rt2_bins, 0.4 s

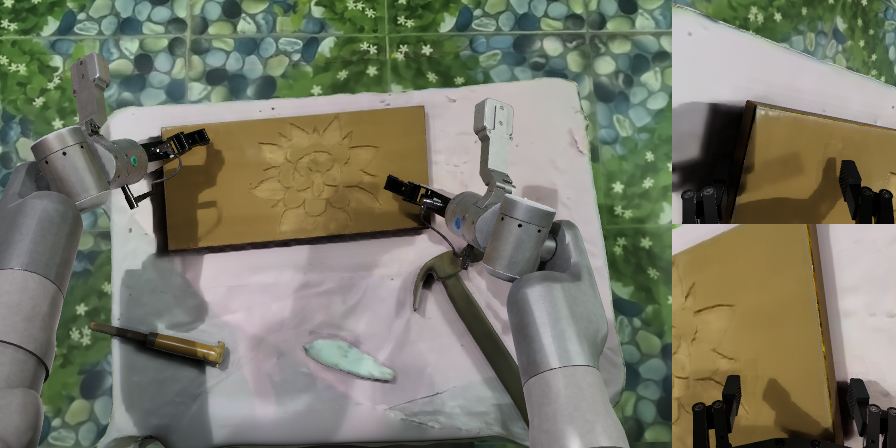R 492 -138 38, 46 33 -82, -14 -89 -43, 69. L 552 187 35, 38 -29 -88, 30 -86 41, 69. Camera 164 -23 1180, 24 0 -97, -1 -100 0

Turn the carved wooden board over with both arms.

0 170 131 127 131 131 132 0 128 128 129 128 128 128 0
